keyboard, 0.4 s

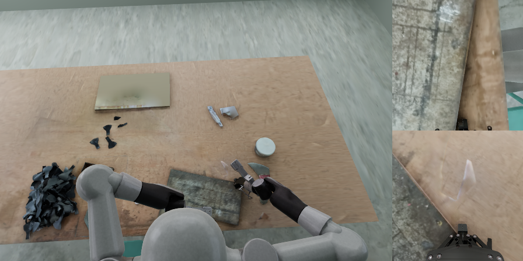R 222 1199 307, -29 87 40, 79 -1 61, 0. L -79 1204 124, 7 100 -2, -3 -2 -100, 0. Camera 1216, 0 89 46, 100 0 0

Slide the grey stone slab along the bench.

R> d4 s12 L> a5 w1
